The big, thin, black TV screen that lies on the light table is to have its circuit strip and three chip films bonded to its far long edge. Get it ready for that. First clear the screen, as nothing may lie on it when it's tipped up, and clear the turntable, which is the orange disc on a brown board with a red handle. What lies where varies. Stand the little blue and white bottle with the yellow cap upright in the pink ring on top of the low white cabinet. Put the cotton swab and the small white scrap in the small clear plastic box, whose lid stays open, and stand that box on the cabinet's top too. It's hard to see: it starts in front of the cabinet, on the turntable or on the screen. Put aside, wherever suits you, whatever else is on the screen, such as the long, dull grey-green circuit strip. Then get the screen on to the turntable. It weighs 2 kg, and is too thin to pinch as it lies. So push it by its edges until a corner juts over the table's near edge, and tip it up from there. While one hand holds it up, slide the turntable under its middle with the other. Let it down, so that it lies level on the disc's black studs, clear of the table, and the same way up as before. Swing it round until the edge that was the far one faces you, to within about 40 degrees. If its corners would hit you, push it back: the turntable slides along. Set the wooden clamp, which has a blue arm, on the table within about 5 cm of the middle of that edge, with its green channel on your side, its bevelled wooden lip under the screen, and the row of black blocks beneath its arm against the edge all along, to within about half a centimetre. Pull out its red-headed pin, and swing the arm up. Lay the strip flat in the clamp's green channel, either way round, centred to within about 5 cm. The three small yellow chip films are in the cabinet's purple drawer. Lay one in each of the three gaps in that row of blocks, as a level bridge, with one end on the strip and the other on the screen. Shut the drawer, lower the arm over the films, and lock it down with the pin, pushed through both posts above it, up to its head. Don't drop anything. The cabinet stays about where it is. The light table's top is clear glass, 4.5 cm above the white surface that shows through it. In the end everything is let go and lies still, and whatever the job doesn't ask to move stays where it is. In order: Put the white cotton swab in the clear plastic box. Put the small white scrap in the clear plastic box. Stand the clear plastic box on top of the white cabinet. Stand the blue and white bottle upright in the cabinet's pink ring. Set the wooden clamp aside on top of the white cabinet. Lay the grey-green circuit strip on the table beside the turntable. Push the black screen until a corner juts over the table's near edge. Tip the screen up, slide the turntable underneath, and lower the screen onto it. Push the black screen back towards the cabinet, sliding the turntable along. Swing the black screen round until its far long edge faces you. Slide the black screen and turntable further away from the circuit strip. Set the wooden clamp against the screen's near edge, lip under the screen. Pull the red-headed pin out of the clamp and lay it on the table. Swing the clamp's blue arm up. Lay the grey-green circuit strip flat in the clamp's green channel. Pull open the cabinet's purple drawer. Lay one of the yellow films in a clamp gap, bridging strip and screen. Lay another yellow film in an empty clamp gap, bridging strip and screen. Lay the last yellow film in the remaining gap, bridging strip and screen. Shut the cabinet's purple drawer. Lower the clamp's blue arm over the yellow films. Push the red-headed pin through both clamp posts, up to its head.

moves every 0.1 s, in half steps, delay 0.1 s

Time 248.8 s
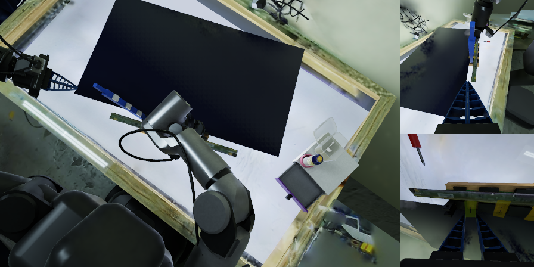C578 R501723303525596511407521531022e515637240 L412688325584553487485499401000e343639272

R501510501
R500508500
R499510501
R500510500
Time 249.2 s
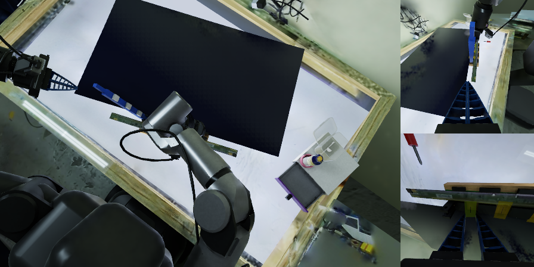C578 R501725303525596511407521531022e515638241 L412688325584553487485499401000e343639272

R496506501
R494504503
R496502501501500501514
R499500501501500501507
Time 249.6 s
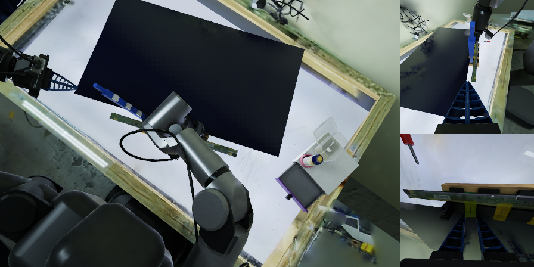C578 R500726303525596511407521531023e515638241 L412688325584553487485499401000e343639272

hold
hold
hold
hold
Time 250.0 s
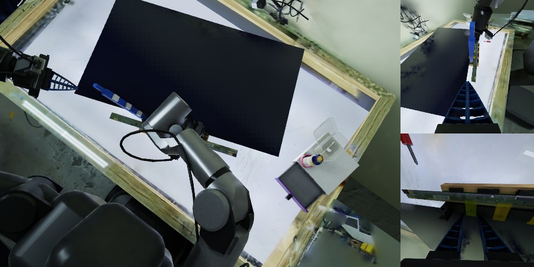C578 R500726303525596511407520531029e515638241 L412688325584553487485499401000e344639272

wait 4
R500482500 L523502494501502499500
R500464503 L544504487500504497500
R509438508 L565504480500508497500
R516422513 L576504477499508496500
R545438491503508500500 L565502480499508496500
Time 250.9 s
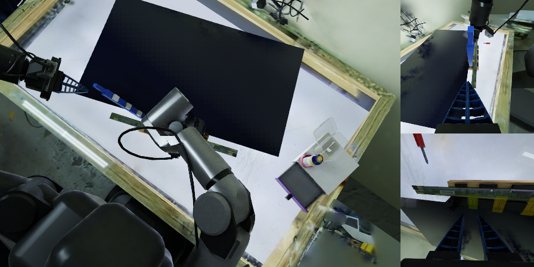C578 R501718304525596511407520531029e516635239 L422689322584551485482500402000e344639273

R566464467506514503500 L547502484500506497500
R583490442506516503500 L523502491
R586502430507516501500 L507502496
R587508420506518503500
